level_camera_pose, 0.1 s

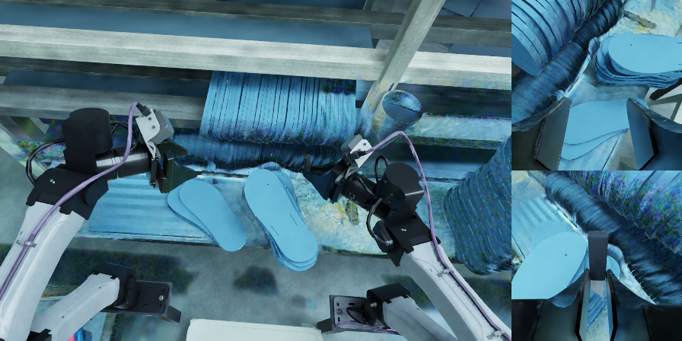R 144 615 352, -75 12 65, 66 9 74, 17. L -133 564 345, 84 33 43, 47 -4 -88, 61. Camera 858, 2 87 50, 100 -3 0
R536654338425512565566509574017 L467641336584533543547496412061

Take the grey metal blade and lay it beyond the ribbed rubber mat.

R525642331409499542542503591000 L478638332595518526526499403056
